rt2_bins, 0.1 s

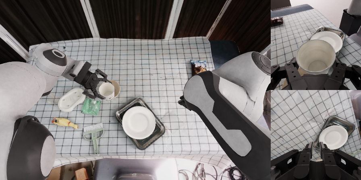R 463 -203 251, 7 29 -95, -88 46 7, 16. L 535 139 162, -28 -77 -58, -93 37 -5, 67. Camera 233 -17 865, 40 2 -92, 3 -100 -1

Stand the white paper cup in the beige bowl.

0 128 128 128 128 128 128 206 136 128 126 128 128 125 54
